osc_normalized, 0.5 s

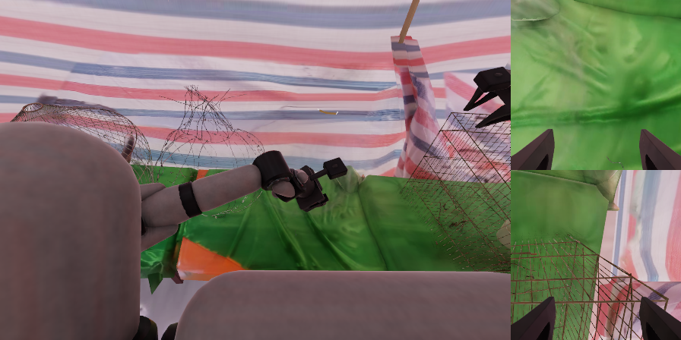R 515 -481 466, 26 20 -95, 96 5 28, 53. L 421 -117 263, 26 -61 -75, -96 -26 -13, 54. Base. Camera 64 62 735, 69 0 -72, 0 -100 1

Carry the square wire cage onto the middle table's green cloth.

[0.000, 0.000, 0.000, 0.000, 0.000, 0.000, -0.18, 0.108, -0.250, 0.300, 0.057, -0.060, -0.084, -0.20, 0.000, 0.000, 0.000]
